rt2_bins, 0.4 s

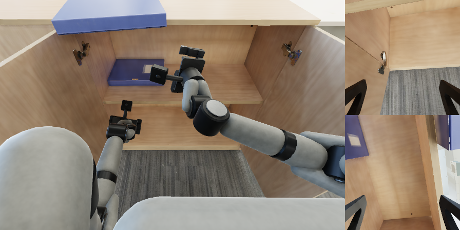R 550 40 -76, 96 25 -7, 13 -20 97, 89. L 584 279 -420, 73 11 -67, -1 -98 -18, 89. Base. Camera 67 61 208, 67 0 -74, 1 -100 0

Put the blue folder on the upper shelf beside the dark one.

0 129 186 186 91 105 156 2 128 128 128 128 128 128 3 128 128 128
